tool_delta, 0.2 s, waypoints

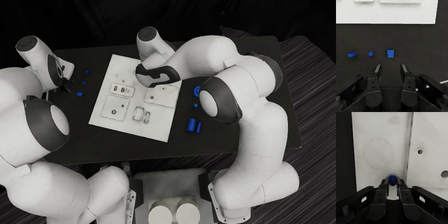R -81 1052 519, 0 100 0, -18 0 -98, 13. L -456 980 433, 0 100 -1, -23 -1 -97, 38. Camera 1091, -1 95 30, 100 1 0

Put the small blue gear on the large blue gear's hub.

R510502470500500500487 L500500500500500500501
